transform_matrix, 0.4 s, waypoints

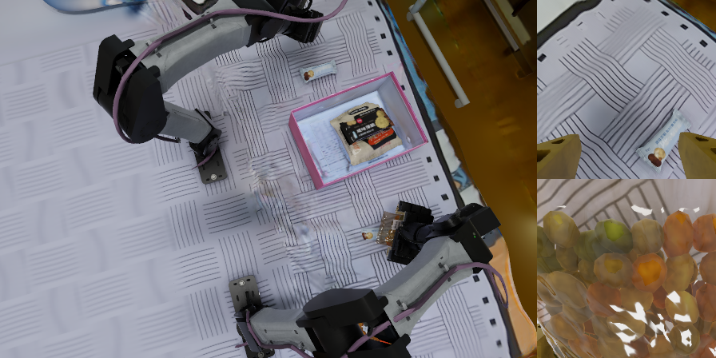R 402 -123 66, -1 10 -99, -50 -86 -8, 84. L 309 413 181, 53 42 -73, 70 -71 10, 62. Camera 105 -24 804, 4 15 -99, 96 -28 0
right matrix: 0.864 -0.504 -0.012 0.402 -0.500 -0.860 0.100 -0.123 -0.061 -0.080 -0.995 0.066; gripper: 0.084
left matrix: 0.478 0.697 0.534 0.309 0.566 -0.709 0.420 0.413 0.672 0.102 -0.734 0.181; gripper: 0.062

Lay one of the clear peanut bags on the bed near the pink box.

right matrix: 0.922 -0.363 0.137 0.287 -0.382 -0.911 0.155 -0.065 0.069 -0.195 -0.978 0.151; gripper: 0.079
left matrix: 0.479 0.697 0.534 0.309 0.566 -0.710 0.419 0.413 0.671 0.101 -0.735 0.181; gripper: 0.063
